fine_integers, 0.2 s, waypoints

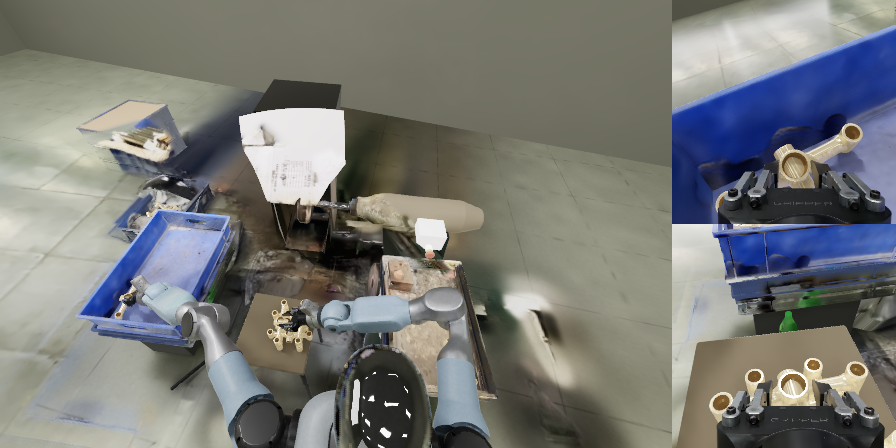R 387 302 564, 15 73 -66, 98 -20 -1, 43. L 425 985 527, 17 82 -55, 91 -34 -23, 35. Camera -49 73 1656, 67 4 -74, 10 -99 3
38709,30236,56356,-19183,-15517,-8526,4345,42458,98475,52699,-19573,-11845,-8351,3479

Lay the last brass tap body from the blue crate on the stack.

38819,30205,56509,-19200,-15505,-8572,4800,43389,97822,57138,-19478,-11801,-8478,0
